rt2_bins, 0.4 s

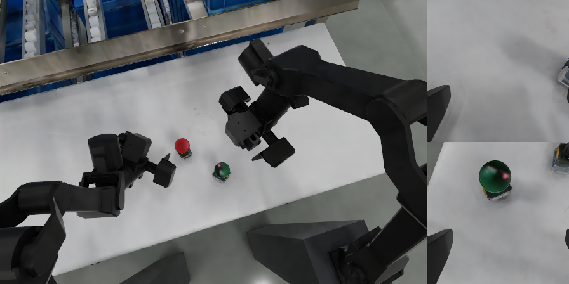R 307 -121 149, -14 34 -93, 94 33 -2, 86. L 381 96 43, 52 -47 -72, -66 -75 1, 86. Camera 148 4 746, 28 -9 -95, -28 -96 1

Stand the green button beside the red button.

0 124 130 122 133 129 141 0 128 128 128 128 128 128 0
